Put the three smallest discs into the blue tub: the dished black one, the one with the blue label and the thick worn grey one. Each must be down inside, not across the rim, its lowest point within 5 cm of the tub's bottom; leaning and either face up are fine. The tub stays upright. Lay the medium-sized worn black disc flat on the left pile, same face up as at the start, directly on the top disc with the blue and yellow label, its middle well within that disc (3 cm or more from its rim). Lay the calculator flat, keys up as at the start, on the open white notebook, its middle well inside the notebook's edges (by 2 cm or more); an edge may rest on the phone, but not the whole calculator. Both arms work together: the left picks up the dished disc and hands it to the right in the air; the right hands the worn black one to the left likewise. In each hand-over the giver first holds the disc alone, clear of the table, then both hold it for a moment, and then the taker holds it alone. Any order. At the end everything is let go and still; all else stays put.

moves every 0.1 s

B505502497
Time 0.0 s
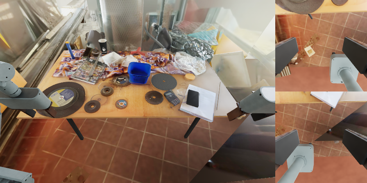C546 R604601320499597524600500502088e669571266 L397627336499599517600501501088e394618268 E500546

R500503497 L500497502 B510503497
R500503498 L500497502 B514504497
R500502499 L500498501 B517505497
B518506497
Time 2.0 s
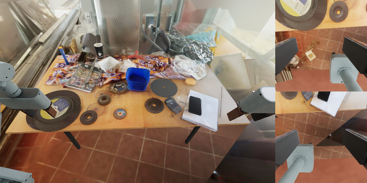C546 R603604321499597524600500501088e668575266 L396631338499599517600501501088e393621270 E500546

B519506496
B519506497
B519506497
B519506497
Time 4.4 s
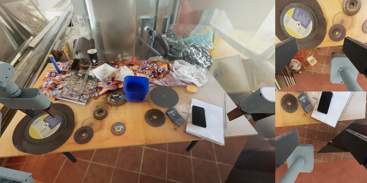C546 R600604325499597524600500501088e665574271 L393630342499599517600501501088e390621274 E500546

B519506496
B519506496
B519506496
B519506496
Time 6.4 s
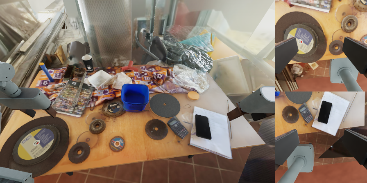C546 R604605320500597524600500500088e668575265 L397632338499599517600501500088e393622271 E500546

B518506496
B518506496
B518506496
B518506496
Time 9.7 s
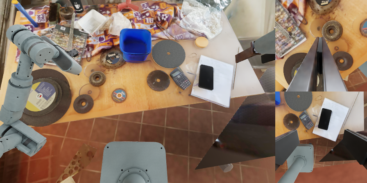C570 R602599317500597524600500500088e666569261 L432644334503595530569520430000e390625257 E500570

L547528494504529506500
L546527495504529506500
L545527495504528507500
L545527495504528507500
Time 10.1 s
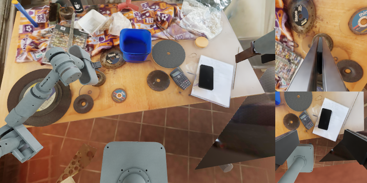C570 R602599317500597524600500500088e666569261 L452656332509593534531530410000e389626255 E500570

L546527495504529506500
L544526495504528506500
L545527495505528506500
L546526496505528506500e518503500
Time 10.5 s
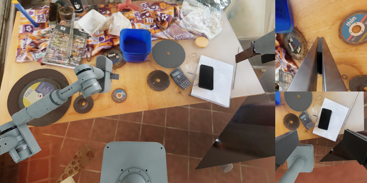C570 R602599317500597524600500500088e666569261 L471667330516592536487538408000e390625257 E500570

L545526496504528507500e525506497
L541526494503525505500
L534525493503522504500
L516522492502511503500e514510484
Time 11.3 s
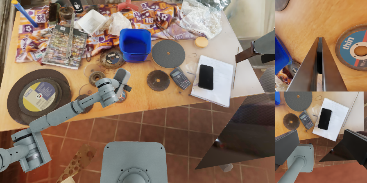C570 R602599317500597524600500500088e666569261 L485683325521591535453541421000e399630250 E500570

Le508505490
hold
hold
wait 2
L498506500
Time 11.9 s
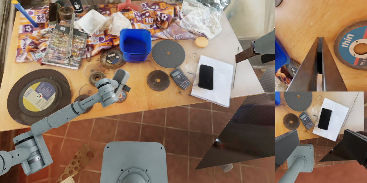C570 R602599317500597524600500500088e666569261 L486684325521591535454541421000e400631247 E500570

L496512500
L495512497
L496509494e506508481
L493505488e506510475
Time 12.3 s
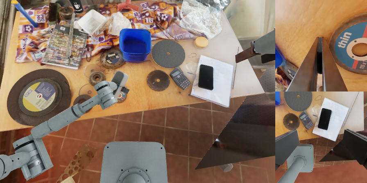C570 R602599317500597524600500500088e666569261 L483688324521591535454541421000e399633243 E500570

L492503482
L488502478
L486501475
L485502474e492508469
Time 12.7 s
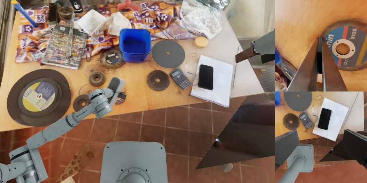C570 R602599317500597524600500500088e666569261 L479687315522591536454542422000e396636234 E500570

L485502473e494508466
L486502472
L485502473
L486501476
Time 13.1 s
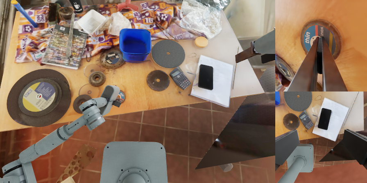C570 R602599317500597524600500500088e666569261 L473687305522591536454542422000e392638222 E500570

L487501476e493503471
L490501483e499503474
L493501487
L498496495505501497500
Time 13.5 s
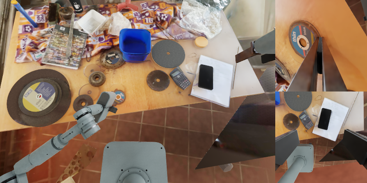C570 R602599317500597524600500500088e666569261 L469687299523590537454543422000e390639212 E500570

L501491501511501493500
L496491495514489494500e502500443
L491493487515478496500e525498422
L492496478514472496500
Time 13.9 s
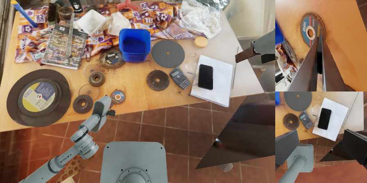C570 R602599317500597524600500500088e666569261 L466682297518578561475563427000e391637189 E500570

L490498477514468497500
L490499470517473496500
L490498463521478496500
L490499454526496499500
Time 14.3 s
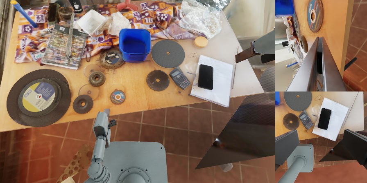C570 R602599317500597524600500500088e666569261 L461680286497554584505584446000e399630163 E500570

L494504444529512501500
L493511455530513503533
L496516469530511502533
L500518487523506501521
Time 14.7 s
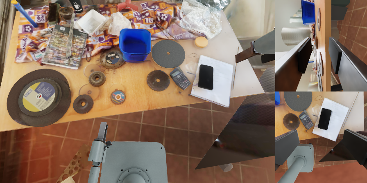C570 R602599317500597524600500500088e666569261 L458686268510511599499599489034e380629168 E500570

L501517499515502500500e517513522
L502507503508501499500e514506508
L501503501
hold
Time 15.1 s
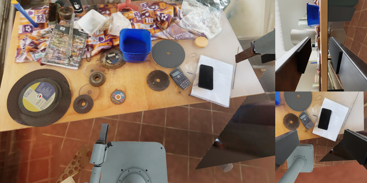C570 R602599317500597524600500500088e666569261 L459688268511504599500600496034e383631171 E500570

hold
hold
L500491500494502502500
L500483500488504504500
L500475503482506505467
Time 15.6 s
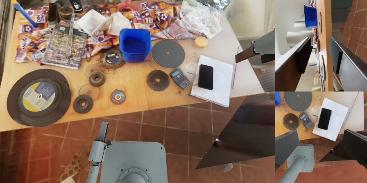C570 R602599317500597524600500500088e666569261 L460682270515517597495599484025e379628166 E500570

L503472508477508507467
L511480528476507506484
L518491546477507505500
L523497554478507505500
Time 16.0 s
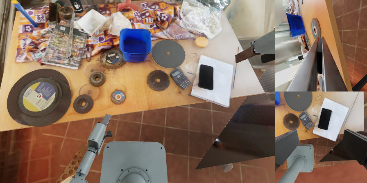C570 R602599317500597524600500500088e666569261 L464678282521550584479586454000e384625160 E500570

L528496562477508505500e537542575
L534498563475510505500e535544605
L538492566476511505500e542535622
L533489566479509505500e544517621
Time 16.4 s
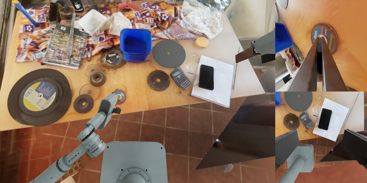C570 R602599317500597524600500500088e666569261 L476679305523579557464561430000e400638197 E500570

L529491564480508506500
L523494555484506505500
L518498544487505504500e518481582
L507507519492503502500e496489546
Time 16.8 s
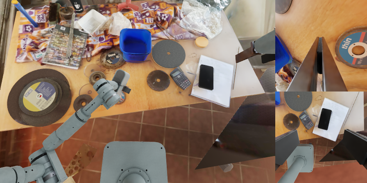C570 R603599316500597524600500500088e666569261 L486679324522591535454541421000e414636233 E500570

L497509504
L496512495
L497509495
L499504498e490500503
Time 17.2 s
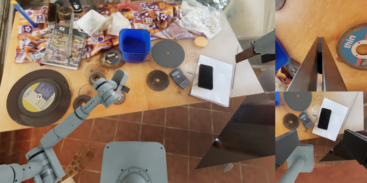C570 R602599317500597524600500500088e666569261 L485683323522592534454540421000e411636235 E500570

Le492499504
hold
hold
hold
L496505501
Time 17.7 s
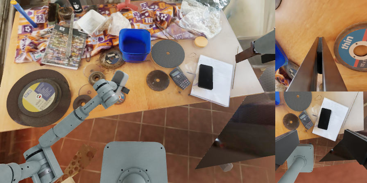C570 R602599317500597524600500500088e666569261 L485684323522592534454540421000e409636235 E500570

L493510502
L493511499
L495510496
L494508491e487502495
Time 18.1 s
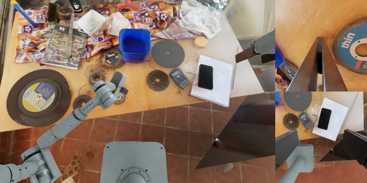C570 R602599317500597524600500500088e666569261 L482687323522591534454541421000e406636234 E500570

L493505487e485502493
L489502482
L487501477
L486502474
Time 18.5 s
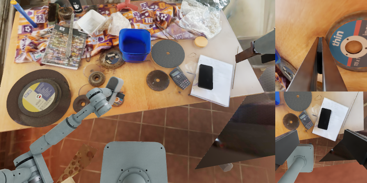C570 R602599317500597524600500500088e666569261 L477687316522591535454541421000e400637228 E500570

L485502474
L486501475
L486501474
L486502475
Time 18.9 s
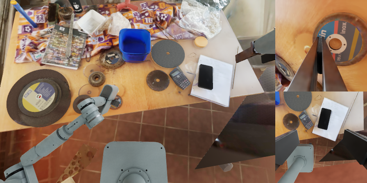C570 R602599317500597524600500500088e666569261 L471687306522591536454542422000e394639219 E500570

L487502478
L491501483
L493501487e498501482
L497496495506500497500e493500475
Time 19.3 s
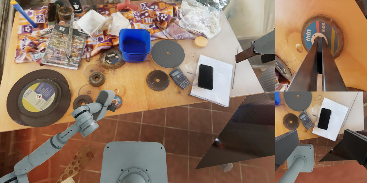C570 R602599317500597524600500500088e666569261 L468687300523590537454543423000e390639211 E500570

L501490500511500493500
L496492493514489495500
L491492488515478496500
L493496478514473496500
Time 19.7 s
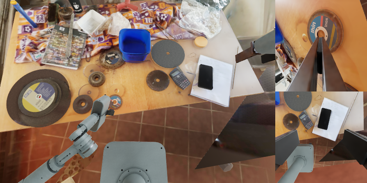C570 R602599317500597524600500500088e666569261 L463682298514575564480566427000e392636185 E500570

L490497478514469497500
L490499469517473496500
L489498463521477496500
L491503450525495498500
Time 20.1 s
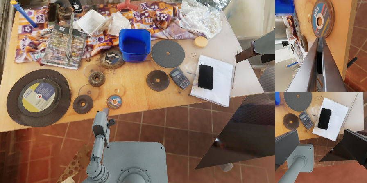C570 R602599317500597524600500500088e666569261 L460680286497554584506584446000e399629163 E500570

L494502444530511501500
L493512453530513504533
L497515469530510503533
L499515488523506501522
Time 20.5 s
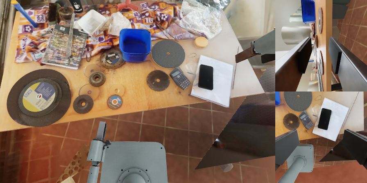C570 R602599317500597524600500500088e666569261 L457684269508514599499599486033e380628166 E500570

L502517499515503500500
L501509503508500500500e514508511
L502502502e507501499
hold
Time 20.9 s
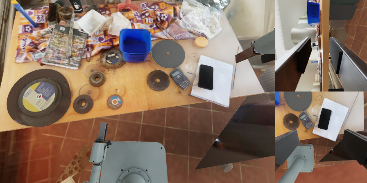C570 R602599317500597524600500500088e666569261 L457687270509504599499600497034e383631172 E500570

hold
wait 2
L500491500493502501500
L501483500487504503500
L501475504480506505467
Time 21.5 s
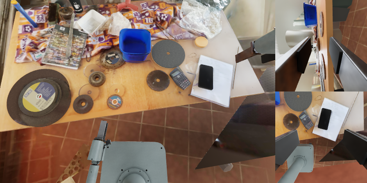C570 R602599317500597524600500500088e666569261 L459682271513518597495598482025e379628166 E500570

L504473511475508507467
L510480532474507506484
L518495548474507506500
L524495562472507505500
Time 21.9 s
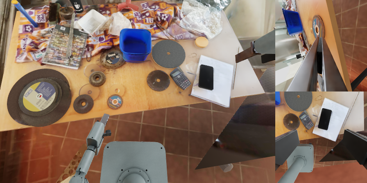C570 R602599317500597524600500500088e666569261 L461679283517553583480584450000e385626161 E500570

L532495569469510505500e544550601
L541493573467513505500e549548635
L546490575468514505500e556531653
L540488568474512504500e550509640
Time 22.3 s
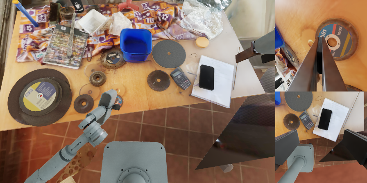C570 R602599316500597524600500500088e666569261 L475680308520585549465552423000e403640203 E500570

L526489558481508504500
L510503527490504503500
L500508506e489498514
L497513494e482501502
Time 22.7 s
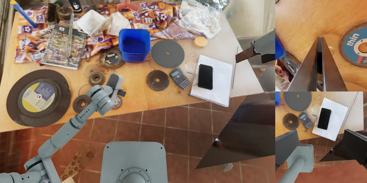C570 R602599317500597524600500500088e666569261 L478681317519591536459541418000e410638226 E500570

L496509496
L498504498
hold
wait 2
L499506499
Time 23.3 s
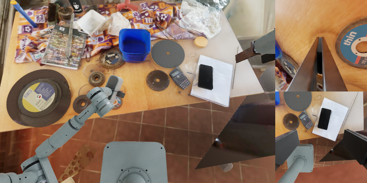C570 R602599317500597524600500500088e666569261 L478683317519591536459541419000e407638226 E500570

L497511498
L497512496
L497511495
L496507493e489501498
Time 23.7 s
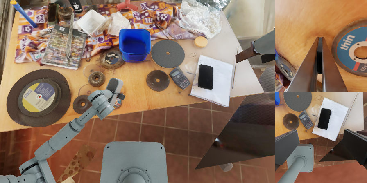C570 R602599317500597524600500500088e666569261 L477687315519591537459541419000e406639223 E500570

L494505490e488501497
L491502485
L489501479
L489501476
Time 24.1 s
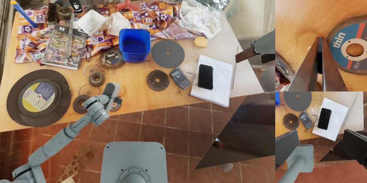C570 R602599317500597524600500500088e666569261 L474687309519591537459542419000e400639219 E500570

L489501476
L490501478
L492501480
L493501485
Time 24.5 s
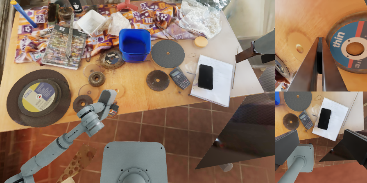C570 R602599317500597524600500500088e666569261 L469688301519591537459542419000e395640211 E500570

L494501489
L498495496505500497500
L501489501511500494500
L496490494514490495500
